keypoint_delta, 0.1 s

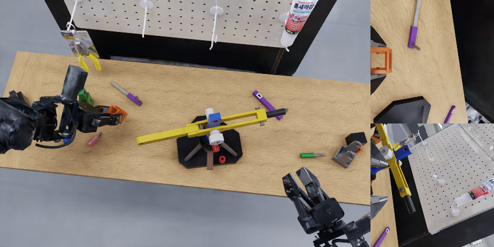R 251 833 192, -46 2 89, 80 44 40, 42. L -196 944 390, 62 71 33, 73 -37 -58, 34. Camera 1164, 0 93 36, 100 0 0

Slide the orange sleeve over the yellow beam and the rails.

R500500500496498498504502502 L491502482492491525542471484
